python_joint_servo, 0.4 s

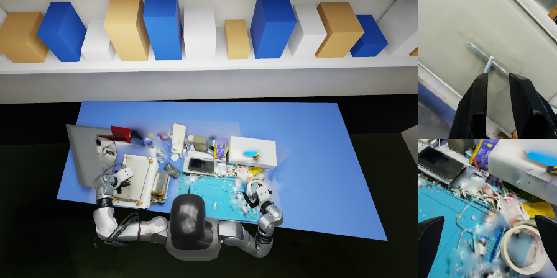R joints 9 -37 -66 -49 15 74 84, 177 -268 204, 73 37 -57, 41 -91 -5, 82. L joints -72 111 -72 11 -40 14 -73, 224 344 162, 18 -26 -95, -84 -54 -1, 18. Camera 18 -40 1157, 41 -2 -91, -1 -100 2
right.servo_j([0.152, -0.640, -1.154, -0.859, 0.267, 1.287, 1.463])
right.gripper.move(0.082)
left.servo_j([-1.263, 1.935, -1.256, 0.200, -0.705, 0.243, -1.275])
left.gripper.move(0.018)

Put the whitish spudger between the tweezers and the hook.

left.servo_j([-1.253, 1.916, -1.273, 0.292, -0.723, 0.226, -1.286])
